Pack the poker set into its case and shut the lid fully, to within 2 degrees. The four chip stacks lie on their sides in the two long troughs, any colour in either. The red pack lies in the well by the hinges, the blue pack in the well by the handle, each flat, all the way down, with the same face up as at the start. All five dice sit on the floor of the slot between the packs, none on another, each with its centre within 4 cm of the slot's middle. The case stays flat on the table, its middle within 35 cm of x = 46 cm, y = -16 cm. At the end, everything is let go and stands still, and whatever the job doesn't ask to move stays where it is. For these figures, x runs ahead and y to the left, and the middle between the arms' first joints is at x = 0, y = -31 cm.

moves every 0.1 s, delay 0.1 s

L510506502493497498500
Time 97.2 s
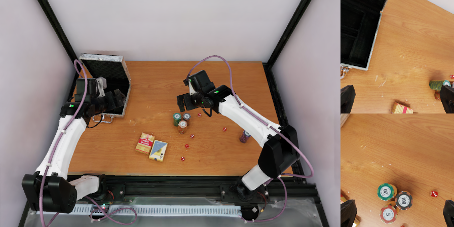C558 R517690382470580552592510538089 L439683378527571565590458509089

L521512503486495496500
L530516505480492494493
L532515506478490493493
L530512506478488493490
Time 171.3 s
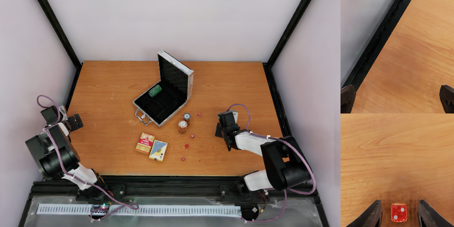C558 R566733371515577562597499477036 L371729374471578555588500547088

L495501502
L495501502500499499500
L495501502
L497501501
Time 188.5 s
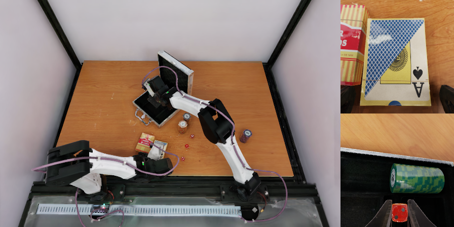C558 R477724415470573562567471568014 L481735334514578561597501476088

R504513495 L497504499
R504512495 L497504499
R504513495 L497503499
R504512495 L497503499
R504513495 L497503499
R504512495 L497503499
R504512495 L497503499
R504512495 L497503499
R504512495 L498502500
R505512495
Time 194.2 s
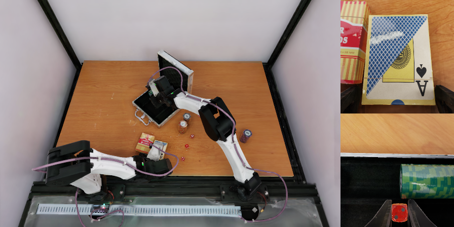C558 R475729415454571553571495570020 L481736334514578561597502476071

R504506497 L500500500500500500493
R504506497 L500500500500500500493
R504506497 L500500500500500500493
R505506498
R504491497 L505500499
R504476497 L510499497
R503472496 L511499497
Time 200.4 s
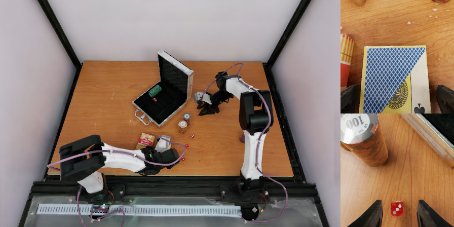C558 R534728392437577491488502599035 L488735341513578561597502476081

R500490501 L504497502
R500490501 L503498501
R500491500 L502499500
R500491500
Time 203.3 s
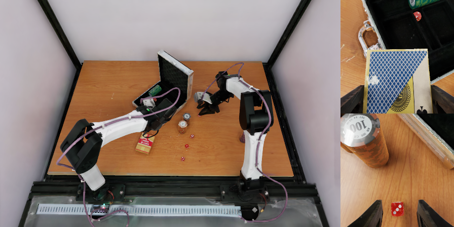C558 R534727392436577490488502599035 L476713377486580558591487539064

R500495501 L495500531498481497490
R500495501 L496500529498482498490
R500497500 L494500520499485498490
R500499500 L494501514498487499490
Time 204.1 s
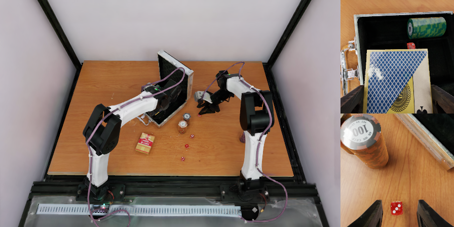C558 R534726392436577491488501599035 L477714395477582552577483561064

L493501505499492500490
L494500506499492500490
L495501506499492501490
L495502504499493501490
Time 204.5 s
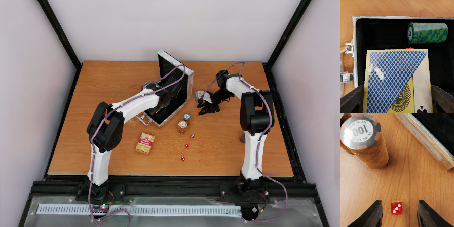C558 R534726392436577491488501599035 L477715398475582551573482565064

L494502500499494501490
L492501497499496502490
L493499497499496502490
L493498498499497502490
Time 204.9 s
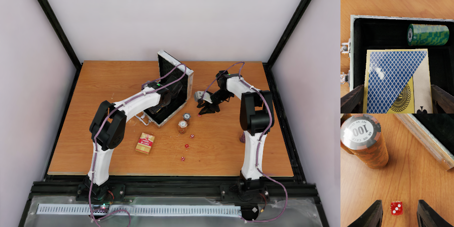C558 R534726392436577491488501599035 L477716399474583550571482568064

L494498498500497502490
L494499497500497501490
L494499497500497502490
L494499497500497502490
L494499497500497502490
L494499497500497502490
L494499497500497502490
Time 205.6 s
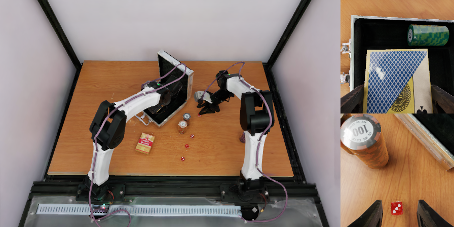C558 R534726392436577491488501599035 L477715399474583549571482568064

L494499498
L495499499
L496498500
L497498500
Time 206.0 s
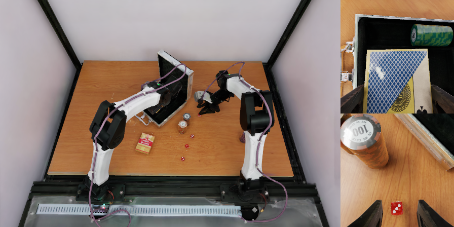C558 R534726392436577491488501599035 L477716398473583548570483569064

L497498501
L497498501
L497498501
L497498501
L497498501
L497498501
L497498501
L497498501
L498498501
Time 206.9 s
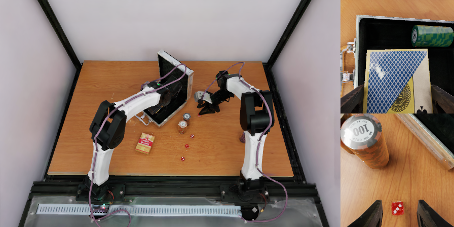C558 R534726392436577491488501599035 L476716398472583548570483570064

hold
hold
hold
hold
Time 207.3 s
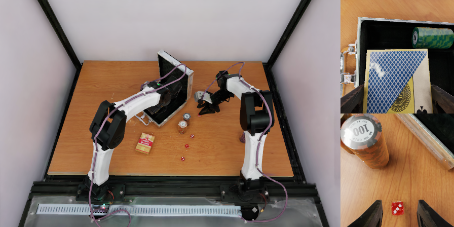C558 R534726392436577491488501599035 L476715398471583549570483570064

R500505499500498500500 L499505502500499499490
R500509498500495500500 L497510505500498499490
R500515497500494500500 L497515505
R500521497499495500500 L498520505499498499490
R500523498498496500500 L500524504
R500523498498498500500 L501526501
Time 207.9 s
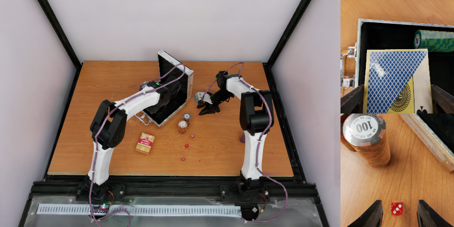C558 R534727391436577490483499599035 L475717400470583548568483571064

R500520498 L501524500
R500516500 L501521500
R500513503 L502518501
R499512504 L502518500
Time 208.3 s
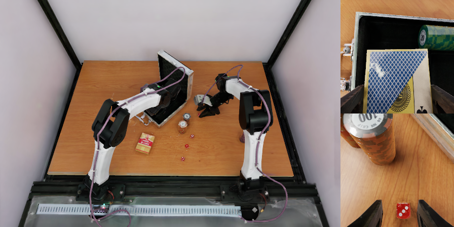C558 R534730390437576488482501598035 L474722400470583547568484571064

R500512503 L501519500
R500512503 L501519499
R500512503 L501517499
R500512503 L501514500
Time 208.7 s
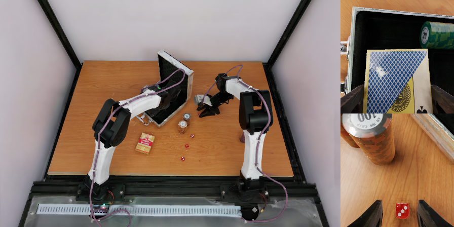C558 R534730390437576488482500598035 L475725400470583548568484571064

R500512503 L501511500
R499512503 L501510499
R500511503 L501509499
R500506502 L500509499
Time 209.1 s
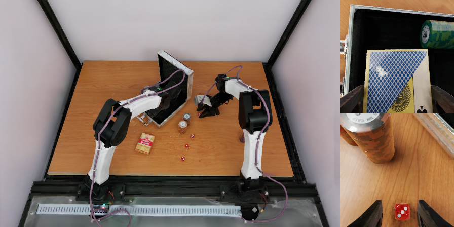C558 R534732390437576487482501598035 L475726400470583548568483571064

R500502502 L500509498
R499500502 L500509498
R499500502 L500509498
L500510498
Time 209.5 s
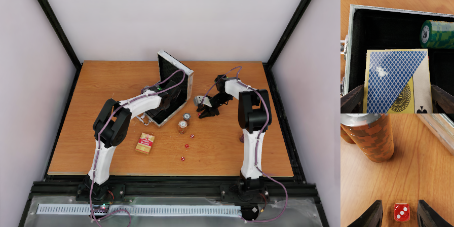C558 R534733390437576487482501598035 L475726400470583548568483571064

L500509498
L500508499
L501506500
L501506499
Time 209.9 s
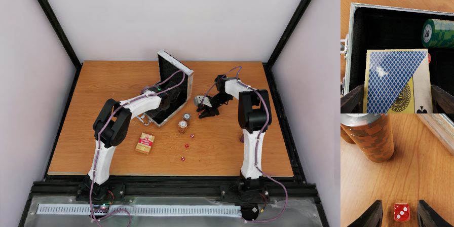C558 R534733391437576488482501598035 L474726400470583548568484571064

L501506499
L501506499
L501506499
L501506499
L501506499
L501506499
L501506499
L501506499
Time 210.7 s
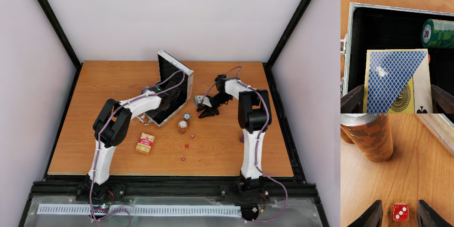C558 R534733391437576488482501598035 L475726400470583548568483571064

L501505498
L501504499
L501503499
L501503499
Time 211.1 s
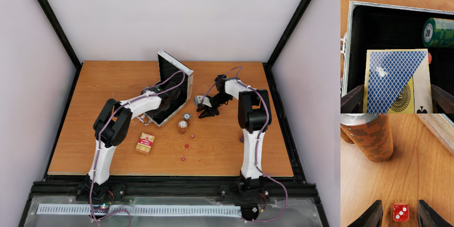C558 R534733391437576488482501598035 L475727400470583548568483571064

L495502498500499499490
L490502497
L485501495
L481499495
L484502494498499504490
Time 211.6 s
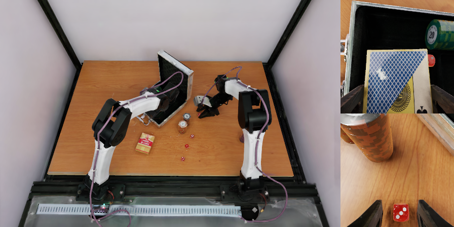C558 R534733391437576488482501598035 L473728400470582549567482572064

L490502495497500508490
L491504496495499512490
L491506496495499515490
L490508496495499517490
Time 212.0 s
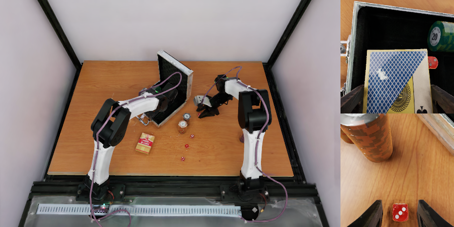C558 R534733391437576488482501598035 L472729400469582548567483572064

L489510495495498518490
L492509496495498514490
L495508496496498510490
L495508496496498507490
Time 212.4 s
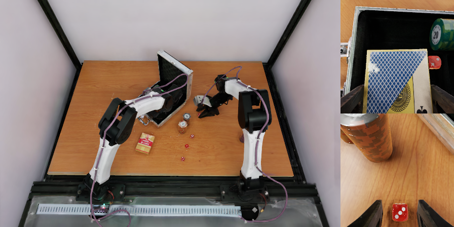C558 R534733391437576488482501598035 L472730400459578547569493572064

L497507497497498504490
L500507498497498504490
L500507498497498503490
L500507498498499503490
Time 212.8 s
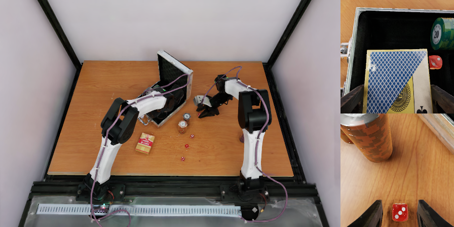C558 R534733391437576488482501598035 L472730400456578545569496573064

L500507498
L500507498
L499507498
L499507498
L500507498
L500507498
L500507497
L499507498
L499507498
L500507498
L500507498
L500507498
L500507497
L500507498
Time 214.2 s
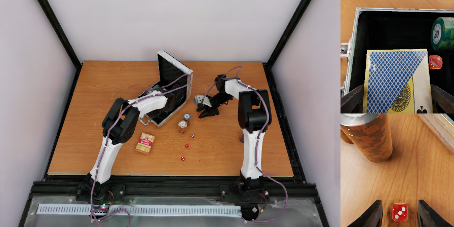C558 R534733391437576488482501598035 L472730400455577545569497573064

L499506498
L500506498
L499506498
R500500500500500500472 L500506498498499500514
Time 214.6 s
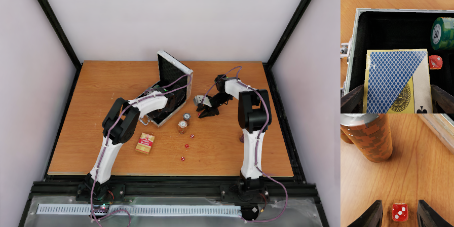C558 R534733391437576488482501598035 L472730400455577545569497573064

R500500500500500500472 L500506498498499500508
R501500500500500500483 L500507498498499500506
R500500500500500500493 L500507496
R500501500500500500493 L501507496497500499500
